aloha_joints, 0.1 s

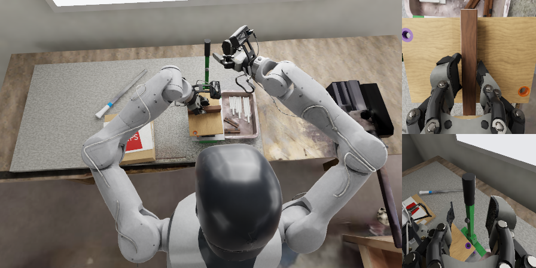R joints -133 53 153 -84 35 -7 14, 603 -35 374, 65 74 -18, 74 -67 -9, 49. L joints -21 -62 -2 -77 -15 -39 -72, 476 28 165, 2 -46 -89, -100 -4 0, 22. Camera 57 57 1015, 34 -1 -94, -6 -100 -1
[-0.359, -1.076, -0.039, -1.336, -0.262, -0.685, -1.265, 0.18, -2.318, 0.934, 2.671, -1.460, 0.607, -0.130, 0.238, 0.41]

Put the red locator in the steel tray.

[-0.451, -0.891, -0.040, -1.601, -0.262, -0.472, -1.331, 0.06, -2.298, 0.925, 2.646, -1.472, 0.569, -0.205, 0.324, 0.37]
